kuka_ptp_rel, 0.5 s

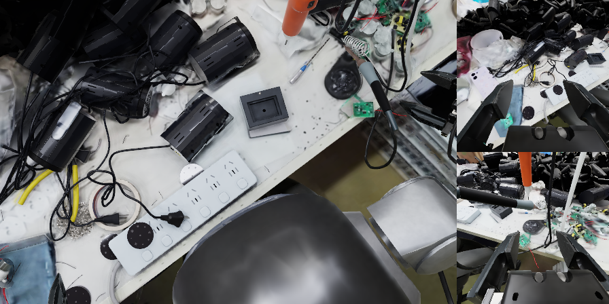R joints 20 -25 -58 25 17 -11 87, 111 -362 115, 85 33 -41, 36 -93 -2, 58. L joints 20 40 74 -51 -16 74 -81, 164 278 231, 76 -31 -57, -37 -93 1, 80. Camera 101 14 761, 14 -9 -99, -53 -85 0

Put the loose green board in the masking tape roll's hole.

R: PTP_REL {A1 -2.27, A2 2.36, A3 6.19, A4 13.71, A5 -0.19, A6 -15.58, A7 -2.70}
R: GRIP(57.0)
